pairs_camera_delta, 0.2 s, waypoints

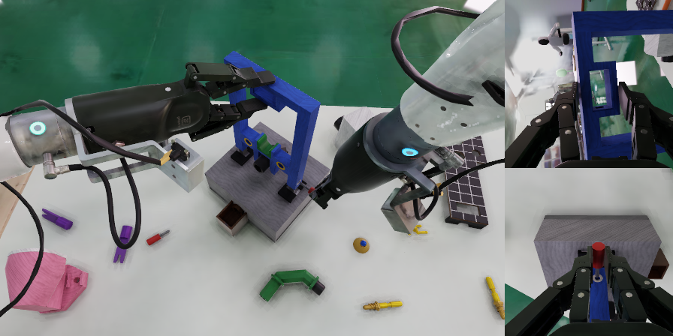R 120 46 563, -15 32 94, -66 67 -33, 12. L 14 -109 439, 89 -27 36, -16 56 81, 42. Camera 651, -3 -49 -87

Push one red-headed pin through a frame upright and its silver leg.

R: position x=-4 y=-2 z=+0 rotation rx=-0.1 ry=-0.1 rz=+0.1 grip=-12 | L: position x=+0 y=+0 z=+0 rotation rx=+0.0 ry=+0.0 rz=+0.1 grip=-15
